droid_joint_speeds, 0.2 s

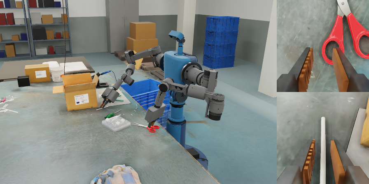R joints -20 67 -84 -148 -50 -120, 575 -150 22, 68 26 -69, 35 -94 0, 16. L joints -5 22 -115 -99 76 14, 366 331 52, 14 -28 -95, -88 -48 1, 21. Camera 942 1678 811, -32 -88 -34, -94 34 0

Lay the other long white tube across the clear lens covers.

[-0.02, 0.01, 0.01, -0.02, 0.01, 0.00, 0.78, 0.00, 0.00, 0.00, 0.00, 0.00, 0.00, 0.71]
